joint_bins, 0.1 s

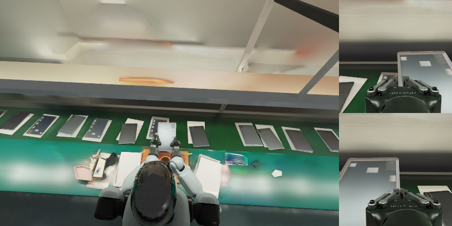R joints -60 72 -8 112 31 -29 45, 577 -87 201, 96 1 -29, 1 -100 1, 3. L joints 61 -72 7 -116 -35 31 -52, 569 77 225, 96 0 -28, 0 -100 0, 12. Camera -111 -39 1274, 67 1 -74, 5 -100 2

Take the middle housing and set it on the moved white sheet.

128 128 128 128 128 128 128 0 128 128 128 128 128 128 128 27
